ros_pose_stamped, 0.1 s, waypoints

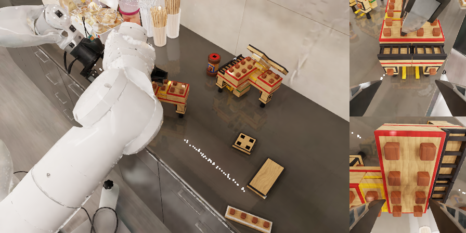R 529 102 143, 36 23 -90, -52 85 1, 57. L 459 202 137, 37 -60 -71, -85 -52 1, 74. Camera 133 -458 807, 42 46 -78, 74 -67 0
right_pose: {position: {x: 0.5294, y: 0.1022, z: 0.1427}, orientation: {x: -0.263, y: 0.939, z: 0.062, w: 0.211}}
right_gripper: {position: 0.0572}
left_pose: {position: {x: 0.4586, y: 0.2016, z: 0.1370}, orientation: {x: 0.806, y: -0.451, z: 0.333, w: 0.189}}
left_gripper: {position: 0.0740}

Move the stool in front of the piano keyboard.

right_pose: {position: {x: 0.5180, y: 0.0960, z: 0.1771}, orientation: {x: -0.264, y: 0.939, z: 0.064, w: 0.210}}
right_gripper: {position: 0.0580}
left_pose: {position: {x: 0.4583, y: 0.2018, z: 0.1367}, orientation: {x: 0.806, y: -0.449, z: 0.337, w: 0.189}}
left_gripper: {position: 0.0753}
